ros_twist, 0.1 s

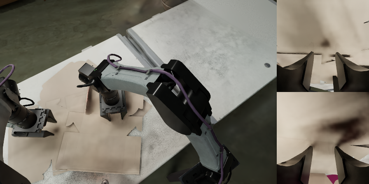R 346 -53 19, -2 -1 -100, -42 -91 1, 43. L 428 172 40, 2 0 -100, 83 -56 2, 43. Camera 99 -1 685, 39 -25 -89, -54 -84 0

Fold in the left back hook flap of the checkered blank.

right_twist: {linear: {x: 0.000, y: 0.000, z: 0.000}, angular: {x: 0.00, y: 0.00, z: 0.00}}
right_gripper: {position: 0.043}
left_twist: {linear: {x: -0.005, y: 0.000, z: 0.004}, angular: {x: 0.00, y: 0.00, z: 0.00}}
left_gripper: {position: 0.043}
